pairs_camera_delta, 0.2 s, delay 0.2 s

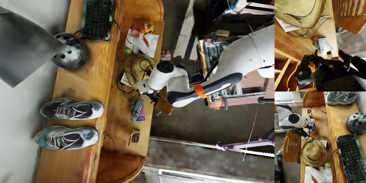R 56 50 741, -18 44 88, 85 52 -9, 84. Camera 944, 0 -6 -100

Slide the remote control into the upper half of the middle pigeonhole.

position x=-30 y=+32 z=+17 rotation rx=-1.7 ry=-5.2 rz=-4.4
